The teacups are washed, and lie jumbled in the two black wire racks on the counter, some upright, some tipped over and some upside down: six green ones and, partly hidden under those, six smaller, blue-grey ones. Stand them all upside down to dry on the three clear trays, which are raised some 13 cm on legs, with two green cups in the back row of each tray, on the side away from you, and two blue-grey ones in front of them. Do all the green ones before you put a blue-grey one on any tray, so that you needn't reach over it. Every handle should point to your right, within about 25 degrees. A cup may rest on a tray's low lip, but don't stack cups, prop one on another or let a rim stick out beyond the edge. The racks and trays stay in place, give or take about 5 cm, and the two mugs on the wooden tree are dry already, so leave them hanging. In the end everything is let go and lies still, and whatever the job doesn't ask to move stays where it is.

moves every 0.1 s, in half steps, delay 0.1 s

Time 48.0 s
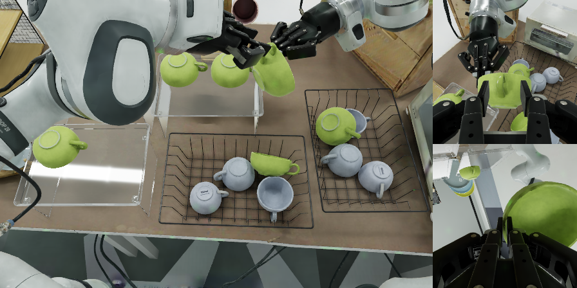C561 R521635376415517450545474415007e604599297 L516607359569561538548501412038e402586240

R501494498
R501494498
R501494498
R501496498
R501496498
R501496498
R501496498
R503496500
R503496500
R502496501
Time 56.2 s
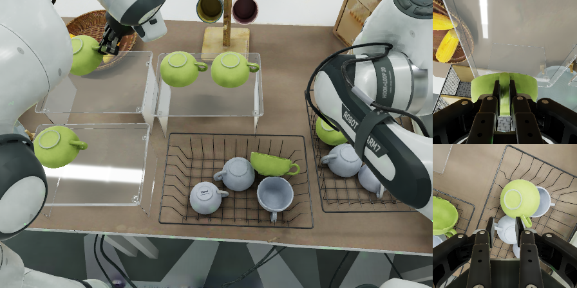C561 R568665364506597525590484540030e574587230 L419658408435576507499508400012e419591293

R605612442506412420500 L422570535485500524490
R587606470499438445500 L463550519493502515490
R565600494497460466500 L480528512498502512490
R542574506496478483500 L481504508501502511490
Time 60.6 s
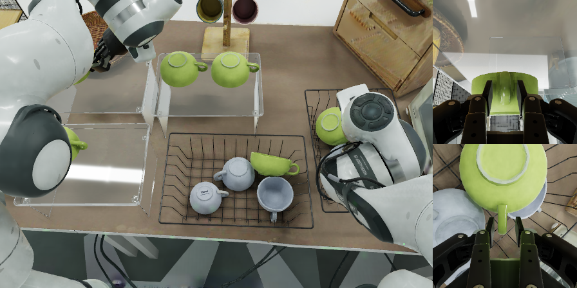C561 R590698364531587537549452573030e569586238 L405678414424565500498498400031e420598306

R496502499502506501500 L507506504
R496502499502506501500 L507506504
R497502500503506503500 L506506502
R497500500502506504500 L506506502
R497500500502506504500 L506506502
R498500499502506504500 L506506502
R497500497502506504470 L506506502
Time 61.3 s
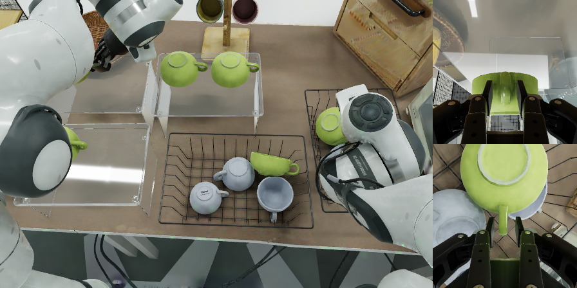C561 R590698364531587538549451573030e569587238 L405678414424565500498498400031e420598305

R497498497502506504470 L506506502
R497498497502506504471 L513494503
R497498497502506504488 L522482502
R497498497502506504488 L538450501504496495500
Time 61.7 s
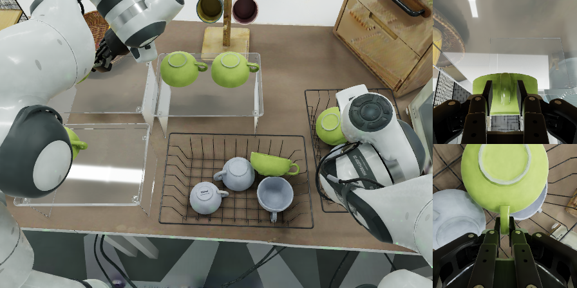C561 R590698364531587538549451573012e569587238 L406678414424565501498499400031e420598305

R497498497502506504488 L555424496509492492500
R497484497 L533402463533468473500
R494470498 L506390427555444455500
R494438498 L459390389568424442500
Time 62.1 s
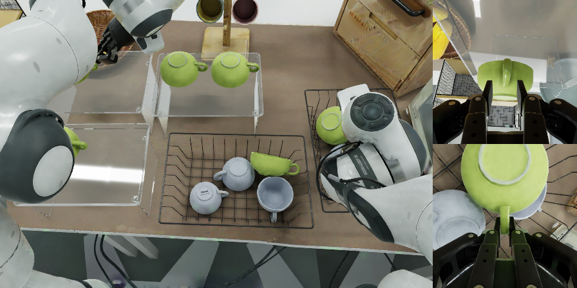C561 R590698364531587538550452572012e570586238 L412668413427568501506508401031e420596302

R495410496 L424392362573414433500
R477370494494496501490 L400410345570408431500
R458344491492488504490 L391424333567402428500
R409346485486480507490 L391438327558398429500
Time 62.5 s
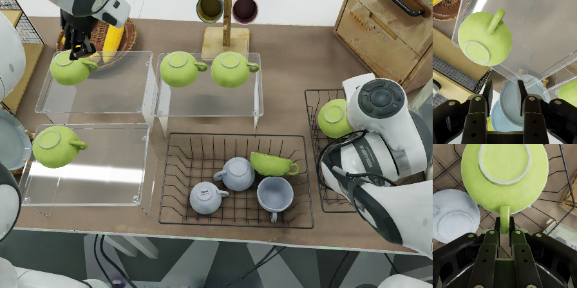C561 R589688364529588537552453571012e572587232 L402650397450587500553531421031e412586280

R372358480484474513490 L397448330553396430500
R338388473480470518490 L410460345542400436500
R323410473478468521490 L421470360533406441500
R317432474477468522490 L447484397524430455500
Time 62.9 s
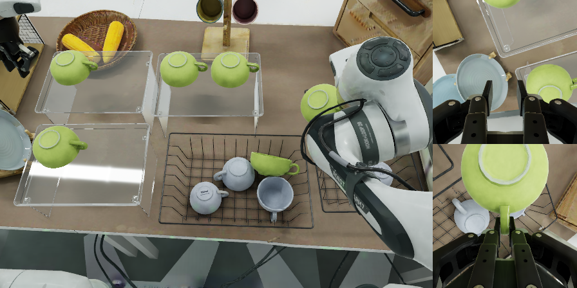C561 R571669362520592534547460579012e575588224 L383640373480598502592520467030e405584253

R313444478477468522490 L470496426515452469500
R308456482475468524490 L496504458508474481500
R304464483475468524490 L511508480505486488500
R300472485477468525490 L516508493504492493500
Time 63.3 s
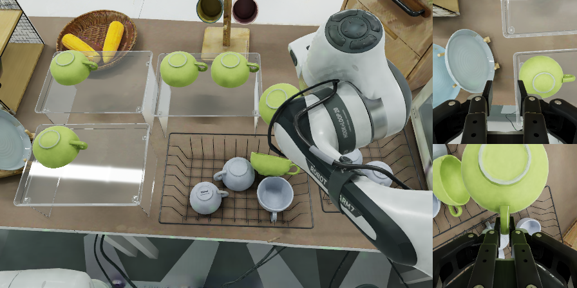C561 R544660358506596529539471587012e579586227 L376638362493600507599508492030e405586241

R298476484477470525490 L514506499502496494500
R297480483477470525490 L513502500502498494500
R295482481478472526490 L513500500504498495500
R292486482478474526490 L513500500504498495500
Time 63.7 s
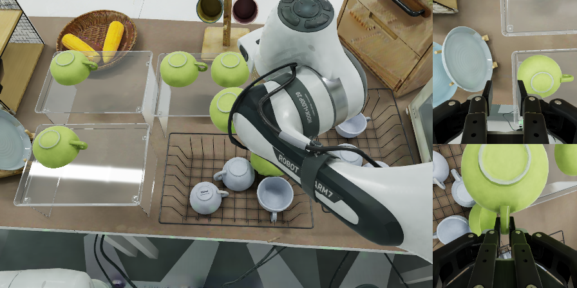C561 R516658356492597521528481594012e580584237 L376638361493600506600507494030e405586240

R292488482480474525490 L513500500504498495500
R291492483481474526490 L513500500504498495500
R291496486483474527490 L513500500504498495500
R292504492486476527490 L510500500
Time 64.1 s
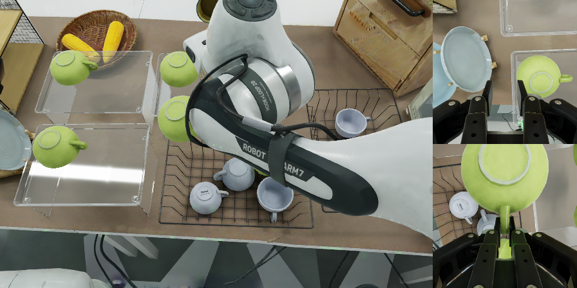C561 R488658351479597512517491598012e579584253 L377638361494600506600506494030e405586240

R290512493488476527490 L506500499
R296528496490480525490
R302544495489482522490
R358560500492488516490 L497500503
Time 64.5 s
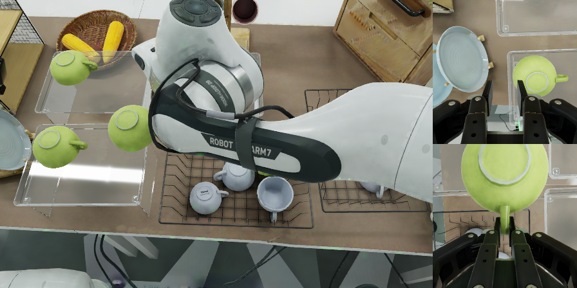C561 R461661349469595506506496600012e576588272 L378638361496600507600505495030e405586239

R408572505493492512490 L496500505
R453558510495496509490 L496500505
R477538512 L498500506
R485512509 L499500504
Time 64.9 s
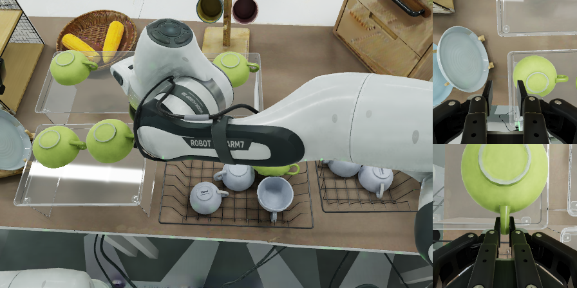C561 R448673348463593500502501600012e572594285 L378638361495600507600505495030e405586239

R489496504
R492490501
R492488501
R493488499
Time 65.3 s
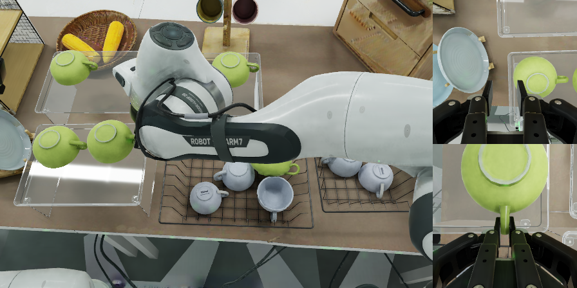C561 R447675349463593499502502600012e571595287 L378638361495600508600505495030e405586239

R493488499
R493488499
R493488499
R493488499
R493490499
R497490500
R500492500
R502494501
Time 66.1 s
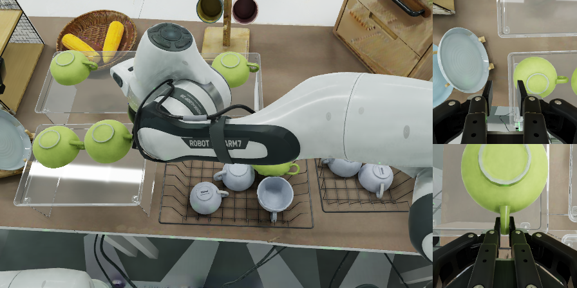C561 R446674349462592500502501600012e571595286 L378638361495600508600505495030e405586239

R502494501
R502496501
R502496501
R502496501
R502496501
R502496501
R502496501
R502496501
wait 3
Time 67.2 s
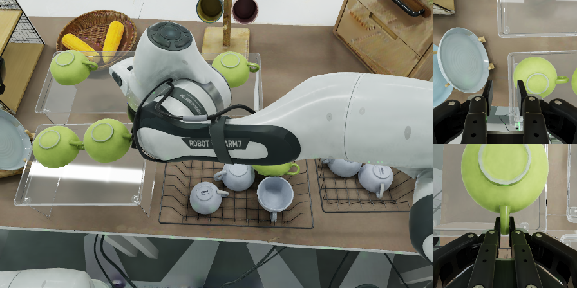C561 R446673349462592500502500600012e571595286 L378638361495600508600505495030e405586239

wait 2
R504512501
R504522501
R504532501
R504544498
R501546498
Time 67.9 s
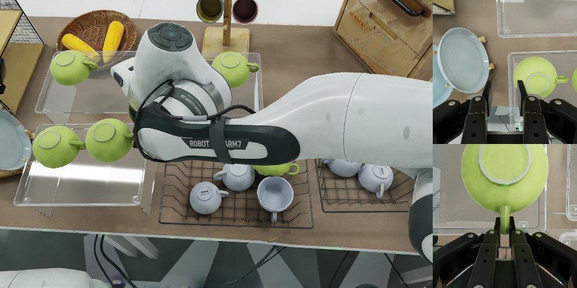C561 R446675349462593501502500600012e571595286 L378638361495600508600505495030e405586239

R498544496
R497536497
R495528496
R497520497
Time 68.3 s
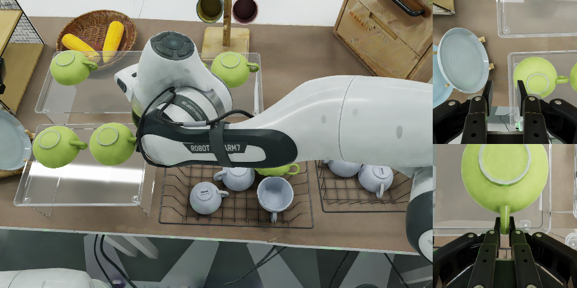C561 R447679349463593501502500600012e571596287 L378638361495600508600505495030e405586239

R497516497
R497514497500500500518
R497514497500500500518
R495512496499500502518
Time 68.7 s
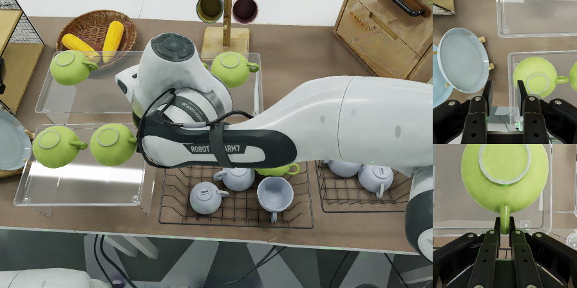C561 R447680349463593501502499600016e571596287 L378638361495600508600505495030e405586239

R497514497499500502509
R498514496
R501516496
R501516496
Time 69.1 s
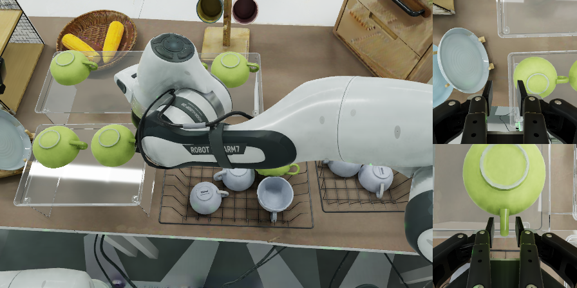C561 R446679350462593502502499600030e570596287 L378638361495600508600505495030e405586239

R501516496
R501516496
R501516496
R501516496
R501516496
R501516496
R504498495
R508478496
R523440498
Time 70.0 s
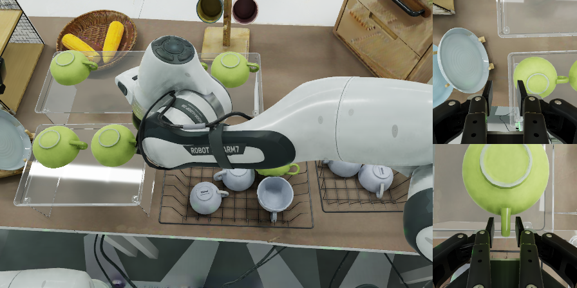C561 R447681349462593501502500600030e571596287 L378638361495600508600505495030e405586239

R537406499
R594400505497500500506
R647410507494500498506
R690444509476510501505
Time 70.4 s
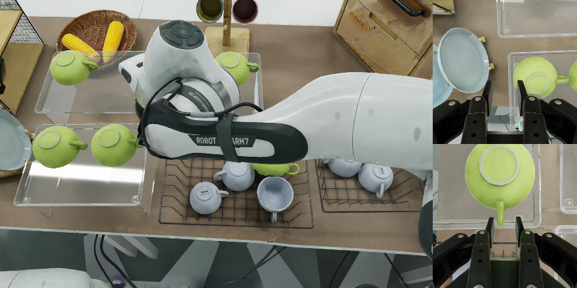C561 R451671352460592501503500600033e574593283 L378638361495600508600505495030e405586239

R714476505459522505500
R717502500438530509500
R713514496425536513500
R703518493412538513500
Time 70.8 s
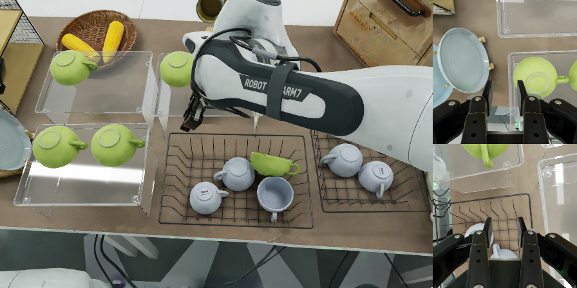C561 R481667356456589486516523596036e583587273 L378638361495600508600505495030e405586239

R691518491406538513500
R679520490401534510500
R671522491400532505500
R652532482417524504500
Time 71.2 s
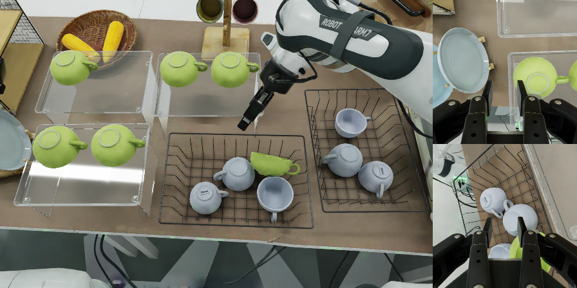C561 R514674357448575459533562571036e591588277 L378638361495600508600505495030e405586239

R641540479435516503500
R573538464461508504500
R511534449477502502500
R471518447489496501500
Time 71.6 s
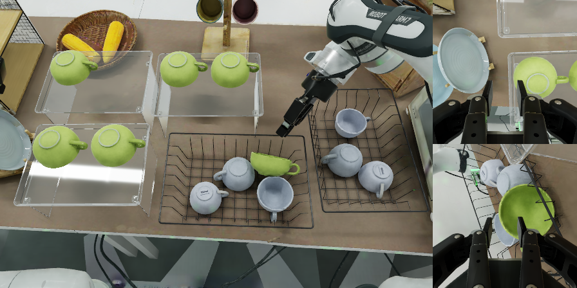C561 R535683355441559445538581545036e600592287 L378638361495600508600505495030e405586239

R458506450496496499500
R466496469
R478490482
R488484490
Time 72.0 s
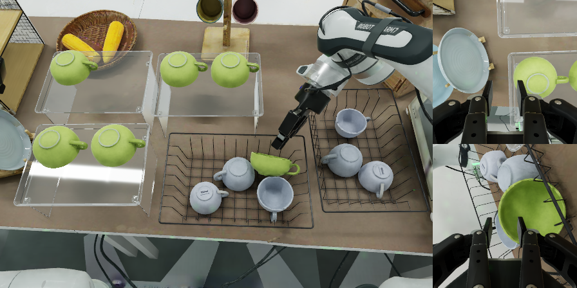C561 R532687349443557440537582543036e600593288 L378638361495600508600505495030e405586239

R489482494
R491482495
R492484494
R494486495
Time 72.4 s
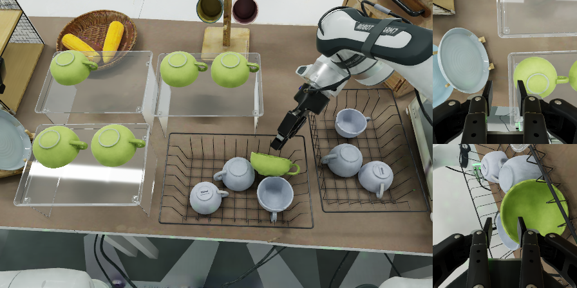C561 R531687349443557441537582543036e599592287 L378638361495600508600505495030e405586239

R494488495
R493490496
R493490496
R493490496
R493490496
R493490496
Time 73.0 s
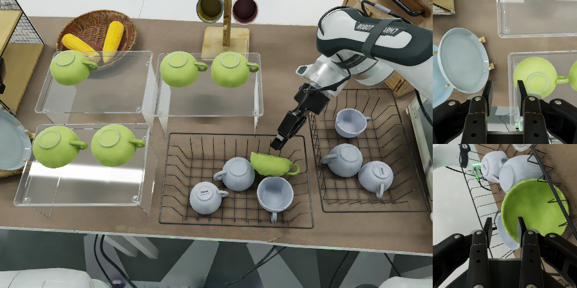C561 R531686348443557441538582543036e599592287 L378638361495600508600505495030e405586239

R495490496
R497492497
R500496497
hold
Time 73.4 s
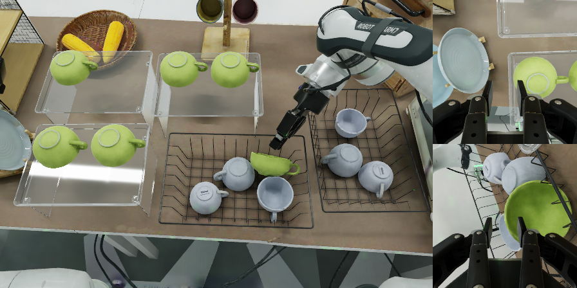C561 R530685348442557442538582543036e598591286 L378638361495600508600505495030e405586239

hold
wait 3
R494506495 L522496495501502498500
R488512490 L543494492501506498500
R481520482497500500500 L589484480507518498500
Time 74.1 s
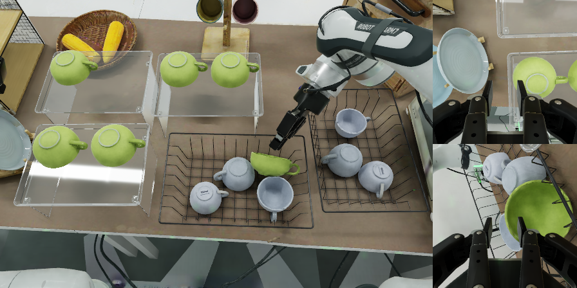C561 R530685348442557442538582543036e598591285 L379638362496600508600504495030e405586239

R476526475 L628474468513530497500
R476526475 L660468453520540498508
R476526475 L675466439524546499508
R478520479 L678468432528552500508
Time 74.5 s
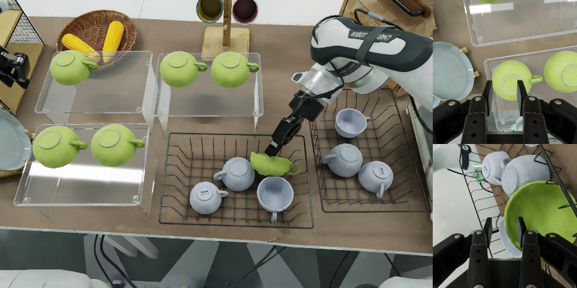C561 R527689345442556441538583542036e598591285 L396634361499599514598503481034e405588234

R483516483 L675472432534554500500
R485512487 L673476435537556502500
R488510490 L670478438540556502500
R491506492 L670478441542556506500
